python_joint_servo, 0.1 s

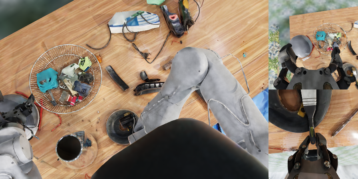R joints 0 -80 -52 -107 100 38 -32, 217 -71 32, 7 0 -100, -9 -100 0, 19. L joints 68 -76 -84 -104 72 2 -61, 562 245 282, 80 -11 -59, -15 -99 -1, 120. Camera 177 -7 1089, 23 -15 -96, -55 -84 0
right.servo_j([0.003, -1.403, -0.901, -1.860, 1.742, 0.667, -0.550])
right.gripper.move(0.019)
left.servo_j([1.190, -1.318, -1.464, -1.816, 1.262, 0.027, -1.066])
left.gripper.move(0.120)

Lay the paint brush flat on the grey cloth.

right.servo_j([0.043, -1.387, -0.882, -1.915, 1.774, 0.684, -0.572])
right.gripper.move(0.000)
